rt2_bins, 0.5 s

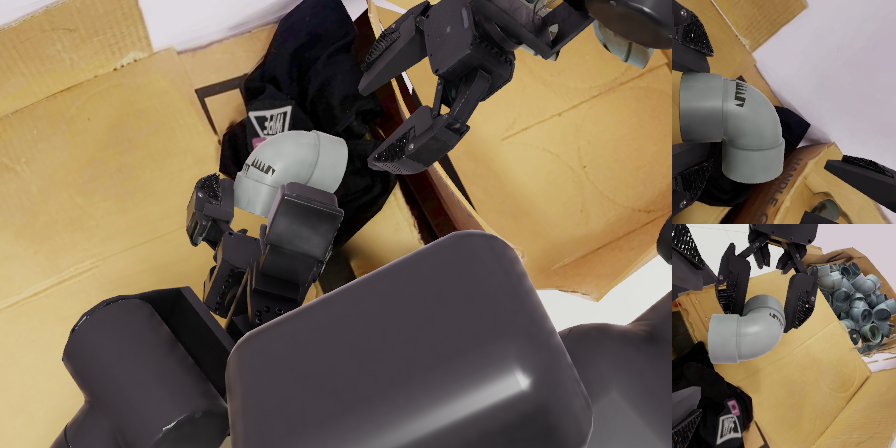R 323 -166 216, 15 74 -66, 77 -51 -39, 82. L 342 -65 172, 62 -44 -65, -74 -60 -30, 57. Camera 69 59 1149, 21 -16 -97, -62 -79 0

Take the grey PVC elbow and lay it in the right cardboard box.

0 129 133 123 130 131 130 0 128 129 128 128 128 129 123
